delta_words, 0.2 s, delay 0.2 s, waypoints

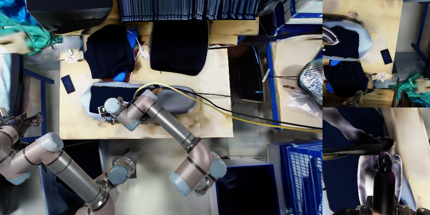R -263 1319 95, -10 99 4, -30 0 -95, 31. L -583 966 40, -3 88 47, -100 -1 -5, 62. Camera 1543, 0 100 7, 100 0 0

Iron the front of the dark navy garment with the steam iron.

R left 37 down 1 near 3 tipnear 1 tipright 2 close 31 L right 0 close 1
